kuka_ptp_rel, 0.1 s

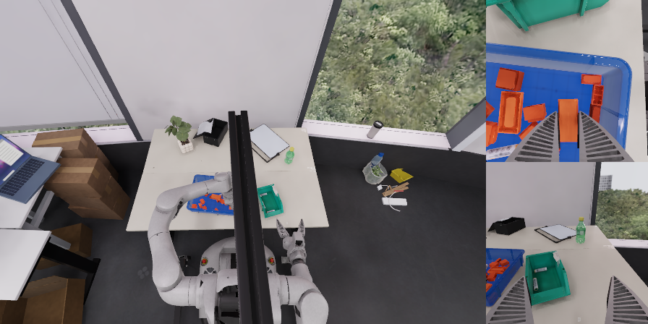R joints -143 5 9 -167 5 -25 6, 356 -267 191, 93 -2 -37, -2 -100 0, 119. L joints -14 25 101 -87 -34 56 -50, 515 27 29, 0 -14 -99, -100 -2 0, 28. Camera -92 4 1378, 57 -2 -82, -1 -100 2

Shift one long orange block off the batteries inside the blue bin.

R: GRIP(119.2)
L: PTP_REL {A1 -0.08, A2 -0.12, A3 0.19, A4 0.44, A5 0.10, A6 -0.63, A7 -0.41}
L: GRIP(41.7)
